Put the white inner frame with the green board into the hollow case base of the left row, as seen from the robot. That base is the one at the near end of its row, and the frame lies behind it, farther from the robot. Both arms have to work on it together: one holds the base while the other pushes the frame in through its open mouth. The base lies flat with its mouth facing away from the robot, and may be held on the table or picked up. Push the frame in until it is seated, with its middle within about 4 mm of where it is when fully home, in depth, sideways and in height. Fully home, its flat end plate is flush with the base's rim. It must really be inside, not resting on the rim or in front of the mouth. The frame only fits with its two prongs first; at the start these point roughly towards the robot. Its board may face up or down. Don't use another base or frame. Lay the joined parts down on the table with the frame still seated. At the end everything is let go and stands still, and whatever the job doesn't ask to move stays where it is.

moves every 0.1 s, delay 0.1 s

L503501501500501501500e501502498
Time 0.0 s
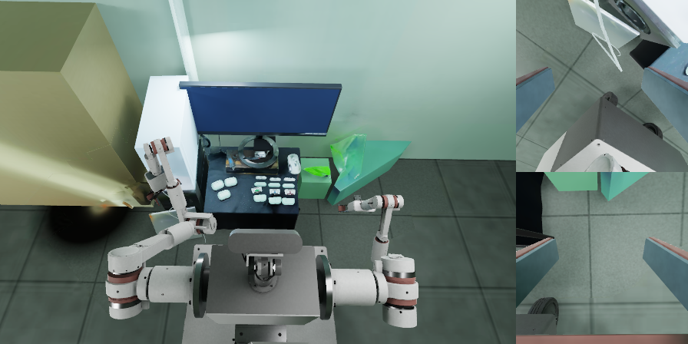C559 R610823385499595531600501498078e626813307 L410795383499599490578507562079e438789352

L511506501500504503500e503508492
L523511502502508504500e506514484
L535515500503511505500e508519478
L545518496503514505500e510521473
L553520492502516503500e512521470
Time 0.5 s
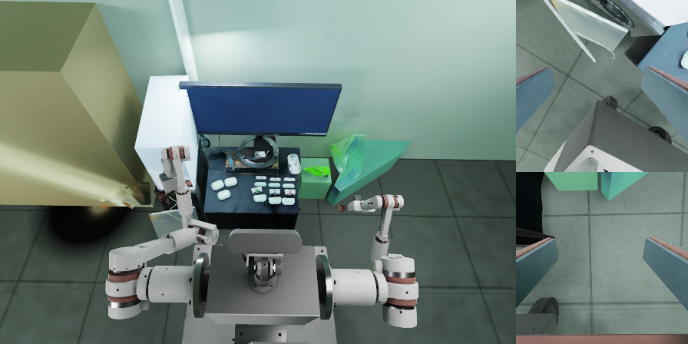C559 R610823385499595531600501498078e626813307 L424800384491600496586510550079e441794345

L556519487502516501500e513519470
L552517483502514500500e511516472
L542514482501511499500e509513477
L526509486500507499500e505508485
L509504493e502503494
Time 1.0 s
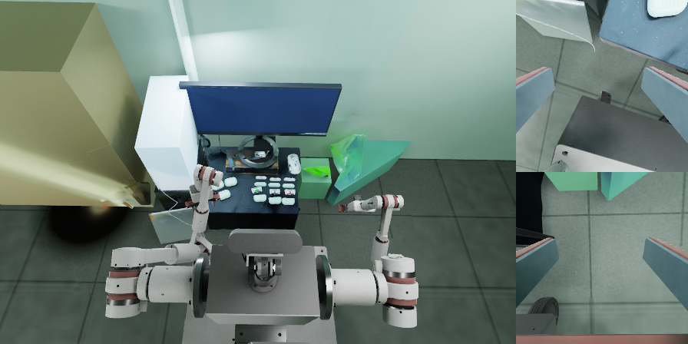C559 R610823385499595531600501498078e626813307 L447807378492600502595507532079e446801334

L500502497
L498501498
L498501498
L498502498
L498502499
L498501498
L498501498
L498501498
L498501498
L499502499
L499502499
L498501498
L498501498
L500501501e499500501
L506501511500502502500e499498505
L515501523501505502500e499494510
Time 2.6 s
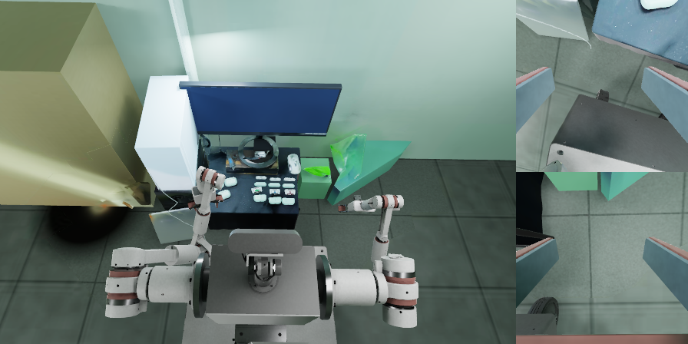C559 R610823385499595531600501498078e626813307 L451807380492600503595507529079e447800334

L524501532502508502500e498491516
L532503538502509502500e497487520
L539505542501509502500e498484524
L544508542500509502500e498480527
L546511539499508501500e497478528
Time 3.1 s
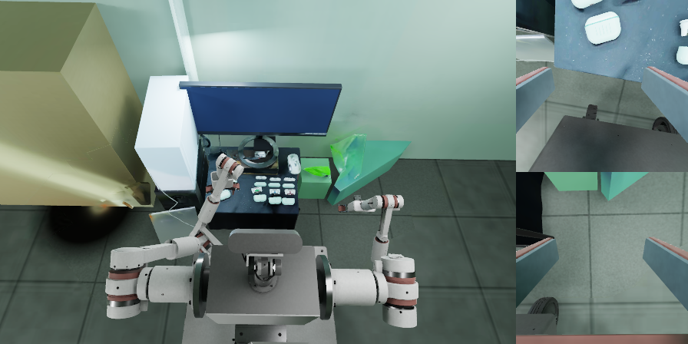C559 R610823385499595531600501498078e626813307 L471809400492599508599506513079e447793345

L546515535498507500500e497476528
L544519530496505500500e497474528
L539521524494502499500e497472527
L533522520493499498500e497471526
L526522516493497498500e497472523
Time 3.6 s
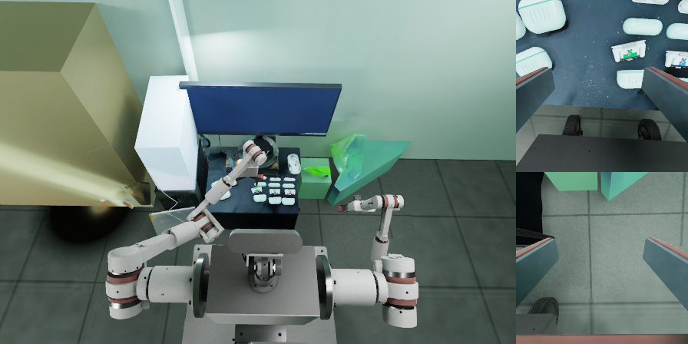C559 R610823385499595531600501498078e626813307 L496819415498600500600502506079e446779359

L519520513493495499500e497473521
L513518512493493499500e498474518
L508515511494492499500e498477515
L504512508495492499500e498482511
L500509506497494500500e498487508
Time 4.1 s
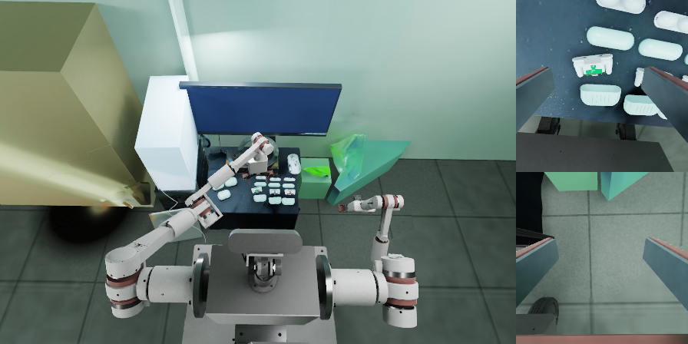C559 R610823385499595531600501498078e626813307 L506827420504599488598499518079e445767367

L498506504498497501500e498493505
L496503502e499497502
L496502501
L496503500
L496503500
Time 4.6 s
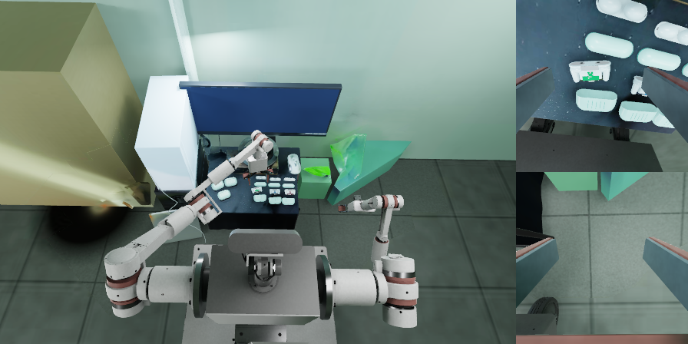C559 R610823385499595531600501498078e625813308 L506828422504599486598499521079e445763369

L496503500
L496502500
L496502499
L496503499
L496503500
L496503500
L496503500
L497503500
L496502500
L496502500
L496503500
R496500502e499500501 L496503500
R486502506e496500505 L496503499
R471503513501500501500e491500509 L496503499
R456504518502499502500e486500514 L496503500
R444504520503499502500e483499518 L496502500
R434504521503499502500e480498522 L497502500
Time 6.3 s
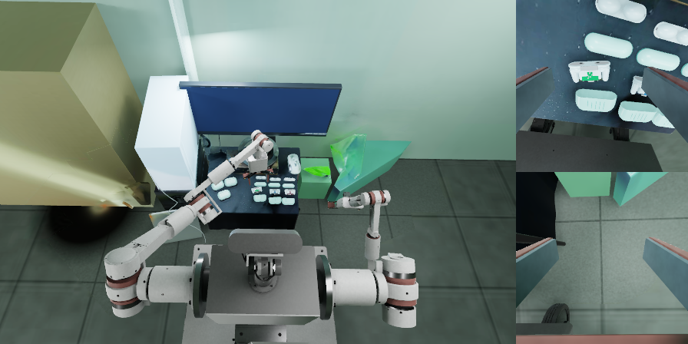C559 R593824392497594534600504497078e620812313 L506828422504599487598499521079e445763369

R426504521504498501500e478496526 L497503500
R420503519505497500500e477494528 L496503500
R417503514506497500500e476492529 L496502500
R417503511507497499500e475490529 L496502500
R420504507508497498500e476488529 L498502499
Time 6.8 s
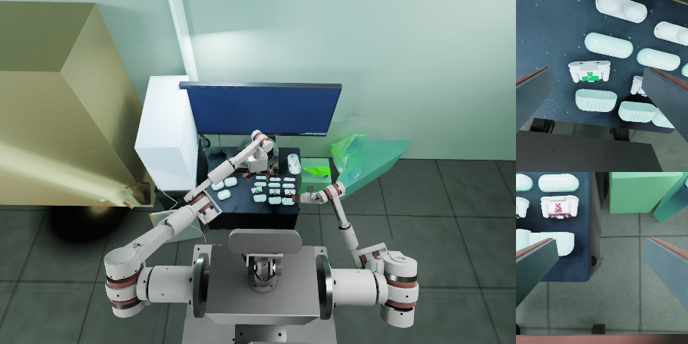C559 R552827401496591542600505500078e609809327 L506828422504599486598499521079e445763369

R424505503509497498500e477487528 L498501500
R432506501510497498500e479486526 L498501500
R441507499510496498500e482486524
R450507498509496499500e484486522
R460507498508497499500e485487518
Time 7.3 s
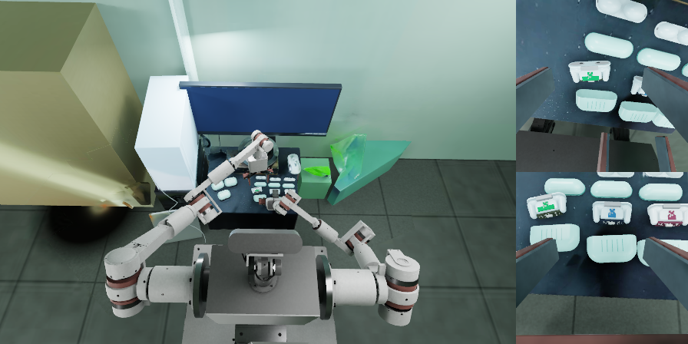C559 R518831402495582557600502505078e599803340 L506828422504599486598499521079e445763369

R470506499507498499500e487489515
R478504499506498499500e490491511
R488502500504499499500e494494507
R495501500e497498503
hold
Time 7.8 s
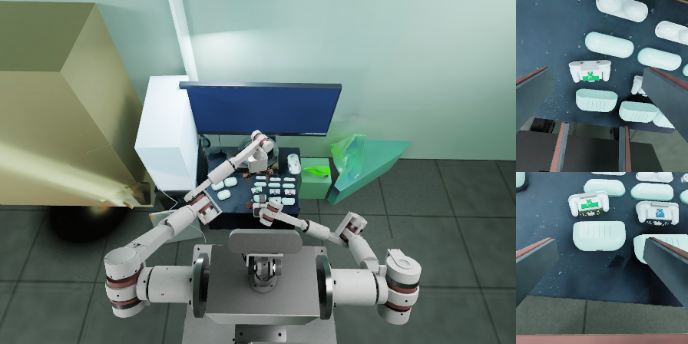C559 R508833402495577564600500507078e595799345 L506828421504599486598499521079e445764369

hold
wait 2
R499500506500500500494 L498503498500498500487
R498500512500499500494 L495506496500497500487
R498500514500499500495e494506491 L494507495500496500490
R499500509e492510486 L496504497e484502504
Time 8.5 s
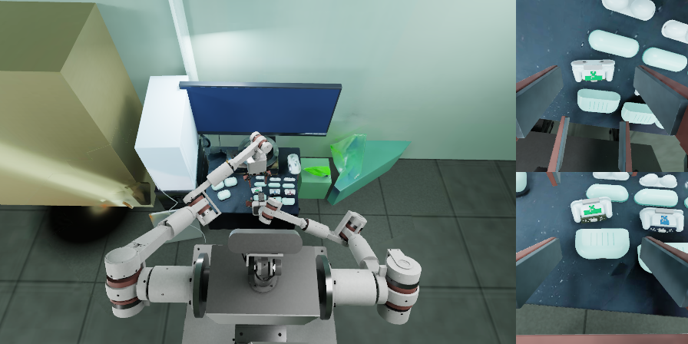C559 R508832407495576565600500508073e594799345 L504830420504599486597499525065e443765369

R499504506 L498505498e484497506
R498505510 L496507500
R499504510 L497507499
R500506508e494507489 L499507498
R500507506e494510485 L500507499e493499503
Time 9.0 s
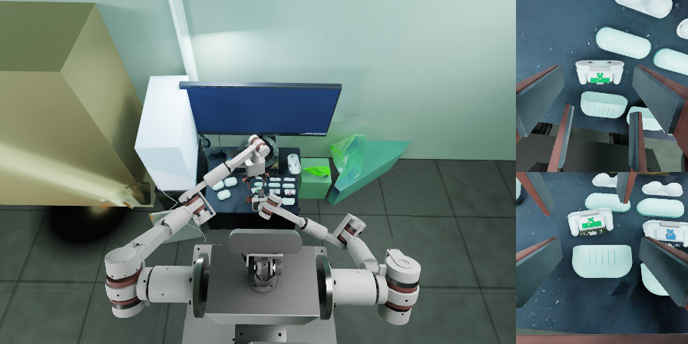C559 R507834412495576564600500508073e593801342 L503833419504599486597500525065e439766370

R500509503 L501506499e492497504
R500505502 L498503501
R499504501 L499505500
R497505500e494505491 L500506499
R497505499e493506489 L500506499
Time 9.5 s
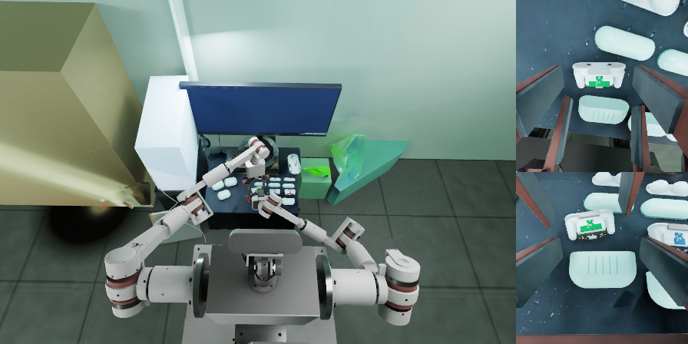C559 R506837412495577564600500508073e591803339 L503836419504599487597500525065e437766370

R496503497 L500505500
R495501498 L500505500
R495501499 L500504500
R497501499 L500503500
R499500498e496503494 L500502500
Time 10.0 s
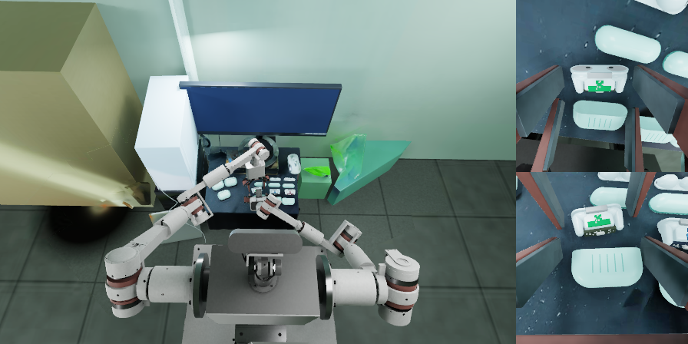C559 R505838412495577564600500508073e589804337 L503838419504599486597500526065e437767370

Re499500501 Le496499502
R500500497 L500501500
R500499498 L498502501
R500500497
R501500498 L500501500
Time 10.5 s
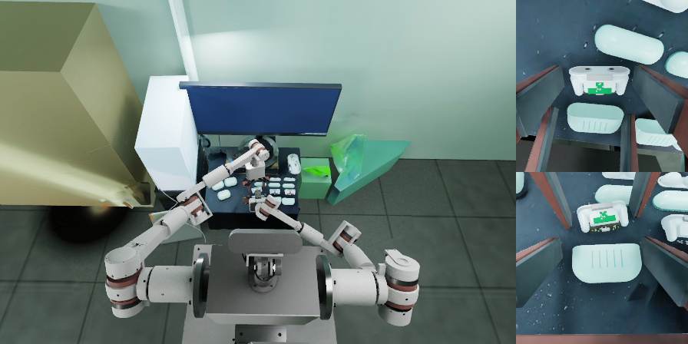C559 R504838410494577564600501509073e588804336 L503839418504599486597500525065e437767370

R500500498e498503494 L500502500
Re497503495
R500501497
R501500498
R501500498 L499500501
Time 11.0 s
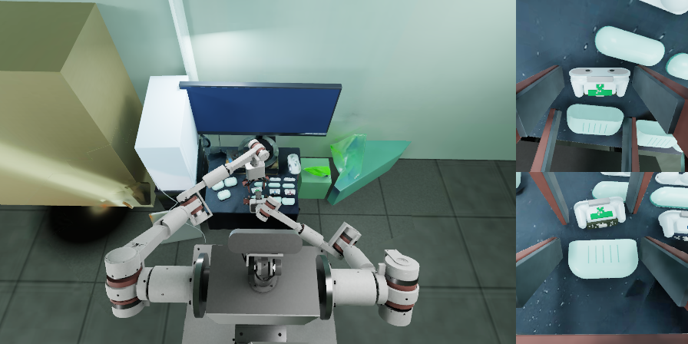C559 R504838409494577564600500508073e588805335 L503839419504599486597500526065e437767370

R501500498
R501500498
R500500497
R500500497
R500500498
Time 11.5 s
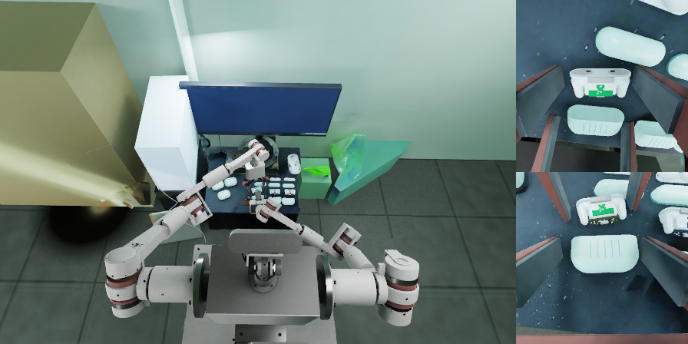C559 R504838408494577564600501509073e588805334 L503840419504599486597500525065e437767370

R501500498 L499501500
L499500500
L500500500
hold
hold
R500500500500500500479 L500499500500500500478
